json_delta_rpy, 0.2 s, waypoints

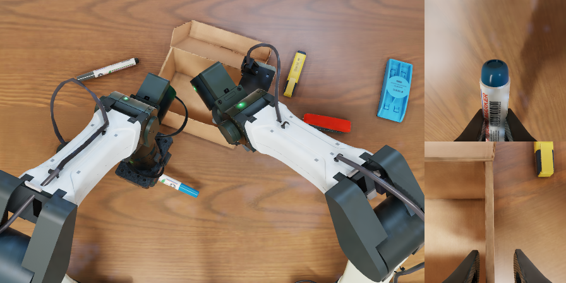R 372 -79 90, 50 -21 -84, -37 -93 1, 26. L 247 110 68, -9 -9 -99, 90 -44 -4, 14. Camera 22 23 914, 32 -3 -95, -3 -100 3

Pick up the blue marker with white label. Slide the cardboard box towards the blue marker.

{"right": {"position": {"x": -4.4, "y": -6.5, "z": 13.0}, "rotation": {"roll": -0.5, "pitch": -1.6, "yaw": -0.5}, "grip": 0.60}, "left": {"position": {"x": -1.5, "y": -3.7, "z": 8.0}, "rotation": {"roll": -1.6, "pitch": -0.9, "yaw": 0.0}, "grip": 0.00}}
